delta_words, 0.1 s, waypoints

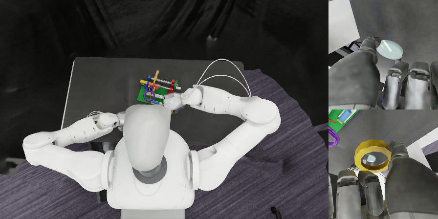R 30 1056 327, -20 97 11, 98 20 -1, 72, tips -49 -59 201, -46 -144 198, -17 -77 100, 3 -78 93, 23 -84 83. L -170 1212 257, 21 96 -19, 63 1 78, 56, tips -50 64 201, -50 131 201, -20 75 101, 1 77 96, 18 80 85. Camera 1240, 1 95 30, 100 -1 0

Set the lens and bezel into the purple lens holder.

R right 0 tipaway 0 close 43t500501500i500501500 L up 9 tipaway 0 close 9i500501500r500500500l500500500
